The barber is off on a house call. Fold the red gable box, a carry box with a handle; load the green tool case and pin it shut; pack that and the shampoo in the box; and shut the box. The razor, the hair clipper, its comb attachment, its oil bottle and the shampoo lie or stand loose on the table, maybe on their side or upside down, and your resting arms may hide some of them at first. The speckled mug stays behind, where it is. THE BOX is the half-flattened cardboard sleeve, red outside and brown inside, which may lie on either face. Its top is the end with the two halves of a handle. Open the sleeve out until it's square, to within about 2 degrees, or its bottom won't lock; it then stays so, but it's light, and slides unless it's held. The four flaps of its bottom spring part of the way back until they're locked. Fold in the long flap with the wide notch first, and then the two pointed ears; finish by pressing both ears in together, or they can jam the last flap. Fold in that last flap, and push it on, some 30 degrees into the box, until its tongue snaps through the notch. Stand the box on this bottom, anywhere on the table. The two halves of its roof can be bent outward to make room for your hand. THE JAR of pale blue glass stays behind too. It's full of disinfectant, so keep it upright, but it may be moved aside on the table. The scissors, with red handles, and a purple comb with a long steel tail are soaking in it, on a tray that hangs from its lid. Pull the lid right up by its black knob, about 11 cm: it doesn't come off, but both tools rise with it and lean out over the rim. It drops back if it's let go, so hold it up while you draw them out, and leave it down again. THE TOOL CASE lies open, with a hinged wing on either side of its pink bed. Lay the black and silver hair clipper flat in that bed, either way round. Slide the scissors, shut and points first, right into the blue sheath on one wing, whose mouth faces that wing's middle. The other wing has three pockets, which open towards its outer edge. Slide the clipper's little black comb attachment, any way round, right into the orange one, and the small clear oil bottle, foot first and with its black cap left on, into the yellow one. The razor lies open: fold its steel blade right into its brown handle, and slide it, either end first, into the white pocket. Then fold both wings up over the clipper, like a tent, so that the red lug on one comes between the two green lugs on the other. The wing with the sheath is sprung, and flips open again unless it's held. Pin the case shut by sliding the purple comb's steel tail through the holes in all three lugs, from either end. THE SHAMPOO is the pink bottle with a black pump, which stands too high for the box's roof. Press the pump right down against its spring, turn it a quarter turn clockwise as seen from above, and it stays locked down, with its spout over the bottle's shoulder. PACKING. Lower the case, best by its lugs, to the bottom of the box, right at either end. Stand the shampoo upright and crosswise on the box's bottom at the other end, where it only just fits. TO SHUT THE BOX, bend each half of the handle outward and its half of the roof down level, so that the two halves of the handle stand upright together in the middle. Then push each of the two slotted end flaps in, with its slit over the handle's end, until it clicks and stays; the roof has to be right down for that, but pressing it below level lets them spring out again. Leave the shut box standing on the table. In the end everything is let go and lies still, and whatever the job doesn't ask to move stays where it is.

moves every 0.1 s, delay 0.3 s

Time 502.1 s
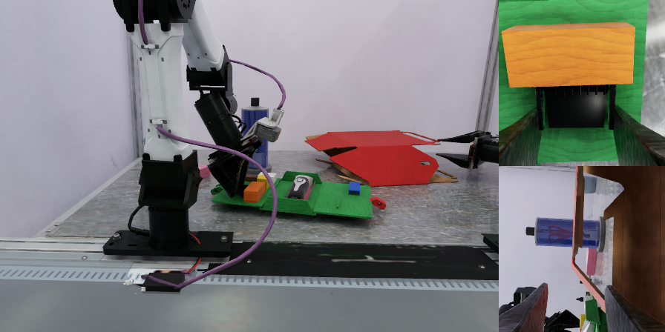C515 R628551500430500571500600501036 L496564439548586484469500405043

L505497501
L504497503
L503497503
L503497503
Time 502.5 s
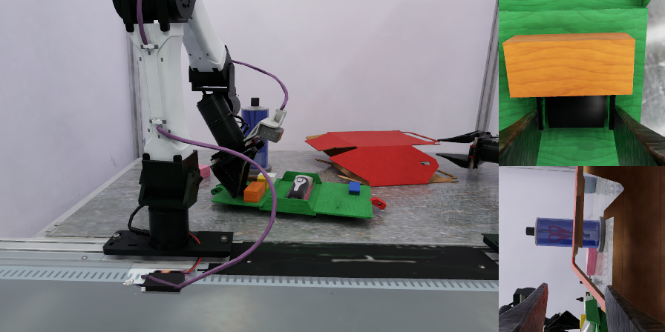C515 R628551500430500571500600501036 L497564439548586484469499405043

L502497503
L502497503
L502497502
L502498502
